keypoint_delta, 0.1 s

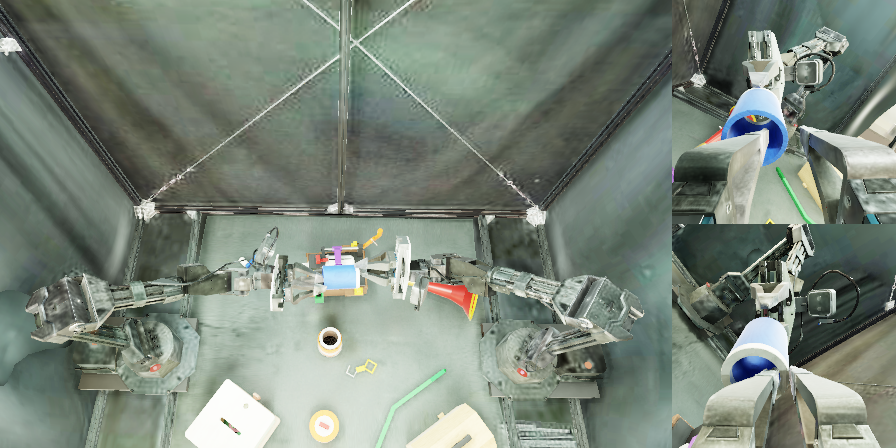R 58 960 373, -100 -5 -5, 1 -84 54, 8. L -25 960 338, 100 -1 -1, -1 -50 -86, 24. Camera 1245, 1 89 45, 100 -1 0

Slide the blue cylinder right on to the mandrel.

R500500500500493504500507495 L489501500499498495499503503
